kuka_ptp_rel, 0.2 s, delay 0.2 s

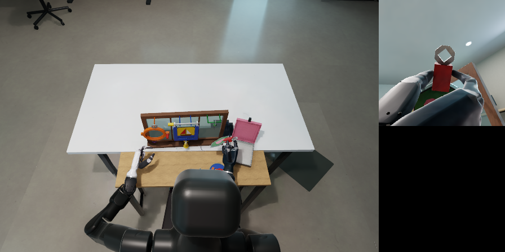R joints -17 8 3 -4 35 -9 -20, 492 -153 238, 53 31 79, 74 -62 -26, 28, tips 2 90 168, 1 138 182, -12 97 120, -32 101 120, -51 103 118. L joints -15 46 -33 1 -21 -17 28, 462 241 137, 44 -90 -3, 84 39 39, 27, tips -13 110 156, -14 160 161, 5 116 106, 20 117 104, 41 119 104. Camera -81 41 1200, 56 1 -83, 3 -100 1

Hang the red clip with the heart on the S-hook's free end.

R: PTP_REL {A1 -0.59, A2 -1.54, A3 3.47, A4 0.05, A5 -2.98, A6 0.20, A7 -5.32}
R: GRIP(0.0)
L: PTP_REL {A1 -1.04, A2 -0.09, A3 2.89, A4 3.63, A5 -5.51, A6 0.95, A7 -7.34}
L: GRIP(33.5)
